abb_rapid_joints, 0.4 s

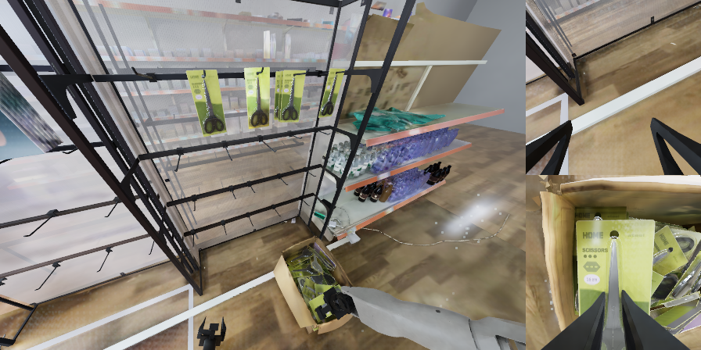R joints -10 -55 67 88 27 -20 31, 331 -307 279, 18 7 -98, 95 24 19, 19. L joints 8 6 -3 -7 -19 -53 -14, 397 294 147, 93 -2 -37, -14 -95 -28, 89. Torso joints -530. Base. Head -9 35. Camera 158 51 1257, 80 -13 -58, -17 -99 -1
T_ROB_R: MoveAbsJ [-10.3,-54.6,66.7,87.7,26.7,-20.1,30.9], vmax, fine, tool0;
T_ROB_R: g_MoveTo 18.9;
T_ROB_L: MoveAbsJ [7.5,5.9,-3.3,-6.8,-19.0,-52.9,-14.2], vmax, fine, tool0;
T_ROB_L: g_MoveTo 89.3;
Set_torso [-529.5];
Set_base [0.0,0.0,0.0];
Set_head [-8.9,35.4];

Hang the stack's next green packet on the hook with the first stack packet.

T_ROB_R: MoveAbsJ [-11.7,-63.3,64.5,101.4,24.4,-24.3,36.8], vmax, fine, tool0;
T_ROB_R: g_MoveTo 0.0;
Set_head [-8.9,35.3];
